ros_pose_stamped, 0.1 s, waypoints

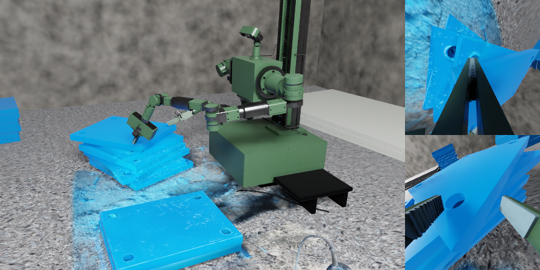R 397 -394 245, 93 1 -37, -11 -94 -31, 86. L 675 -51 282, 31 -41 -86, 63 -59 51, 0. Camera 938 1742 965, -32 -88 -34, -94 34 0
right_pose: {position: {x: 0.3974, y: -0.3943, z: 0.2447}, orientation: {x: -0.816, y: 0.135, z: -0.554, w: 0.098}}
right_gripper: {position: 0.0860}
left_pose: {position: {x: 0.6751, y: -0.0514, z: 0.2818}, orientation: {x: 0.889, y: 0.374, z: 0.064, w: 0.257}}
left_gripper: {position: 0.0000}

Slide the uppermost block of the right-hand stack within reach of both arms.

right_pose: {position: {x: 0.3971, y: -0.3942, z: 0.2451}, orientation: {x: -0.816, y: 0.135, z: -0.554, w: 0.098}}
right_gripper: {position: 0.0859}
left_pose: {position: {x: 0.6727, y: -0.0544, z: 0.2614}, orientation: {x: 0.892, y: 0.370, z: 0.067, w: 0.252}}
left_gripper: {position: 0.0001}
